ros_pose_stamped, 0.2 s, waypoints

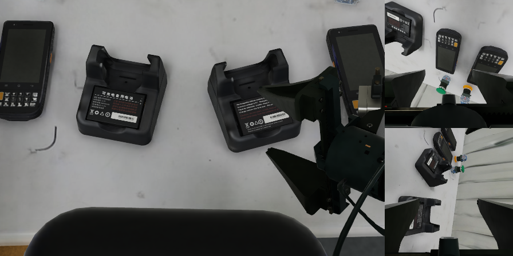R 387 -70 174, 58 73 -37, 37 17 91, 82. L 497 289 131, 43 -28 -86, -9 93 -35, 83. Camera -9 4 849, 50 1 -87, 2 -100 0
right_pose: {position: {x: 0.3873, y: -0.0702, z: 0.1740}, orientation: {x: 0.342, y: 0.753, z: 0.546, w: 0.135}}
right_gripper: {position: 0.0823}
left_pose: {position: {x: 0.4966, y: 0.2887, z: 0.1313}, orientation: {x: -0.080, y: 0.961, z: -0.162, w: 0.210}}
left_gripper: {position: 0.0834}

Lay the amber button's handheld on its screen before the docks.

right_pose: {position: {x: 0.3794, y: -0.0558, z: 0.1995}, orientation: {x: 0.281, y: 0.732, z: 0.603, w: 0.147}}
right_gripper: {position: 0.0836}
left_pose: {position: {x: 0.5104, y: 0.3159, z: 0.1216}, orientation: {x: -0.056, y: 0.970, z: -0.106, w: 0.210}}
left_gripper: {position: 0.0838}
